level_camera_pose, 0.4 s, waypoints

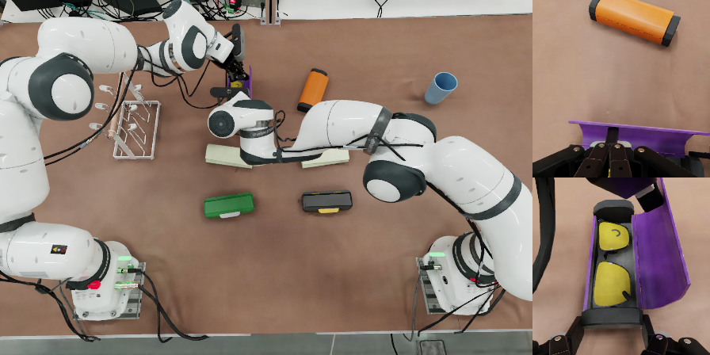R -118 1005 619, 0 81 59, 100 0 0, 64. L -79 941 734, 52 86 3, 6 0 -100, 0. Camera 1024, -1 94 35, 100 1 0
R470751405500581559600500500064 L480735433552586503506500400000

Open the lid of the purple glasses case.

R470751404501581559600500499088 L480735433551586503507499400000
